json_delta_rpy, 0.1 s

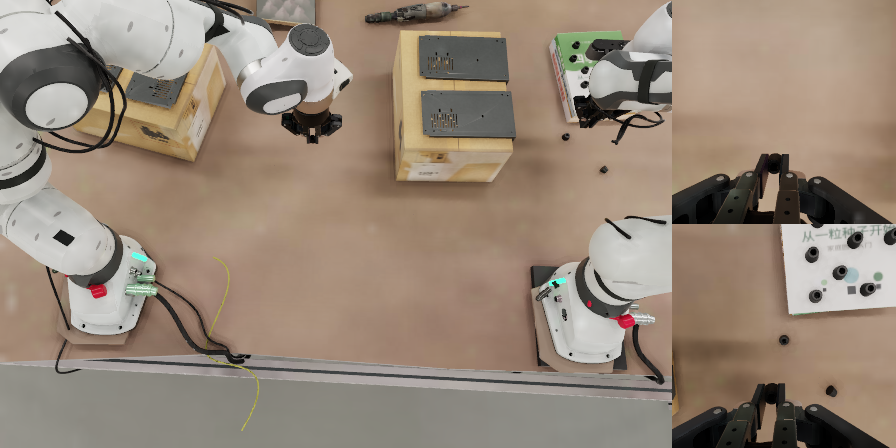R 369 -528 139, 0 1 -100, 4 -100 -1, 15. L 311 95 105, 1 1 -100, 4 -100 -1, 16. Camera -278 22 1205, 33 1 -94, 5 -100 1

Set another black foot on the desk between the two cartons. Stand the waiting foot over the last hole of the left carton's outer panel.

{"right": {"position": {"x": -1.4, "y": 11.8, "z": 7.7}, "rotation": {"roll": -0.2, "pitch": -0.1, "yaw": -0.1}, "grip": 0.01}, "left": {"position": {"x": 4.7, "y": 7.3, "z": 5.6}, "grip": 0.00}}
